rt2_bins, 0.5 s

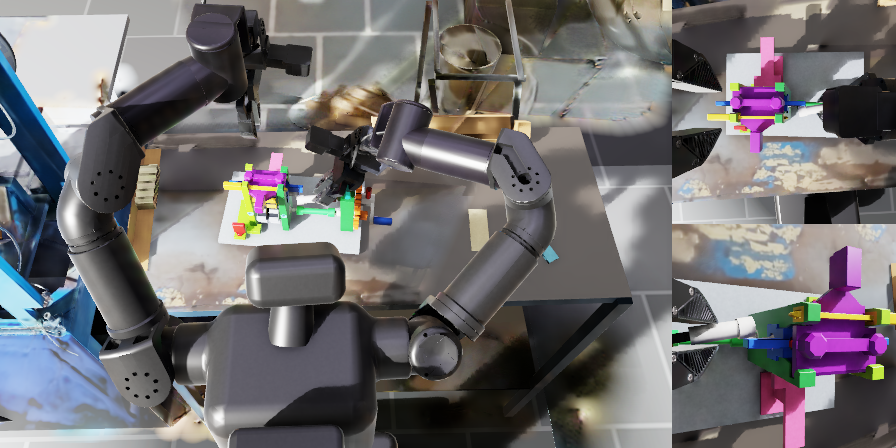R 448 -41 141, 7 49 -87, 99 -11 2, 19. L 458 88 377, -1 1 -100, -99 12 1, 33. Camera -323 -65 1276, 52 -1 -85, -2 -100 0

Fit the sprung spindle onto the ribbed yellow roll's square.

0 127 128 126 127 120 128 248 128 128 128 128 128 128 170
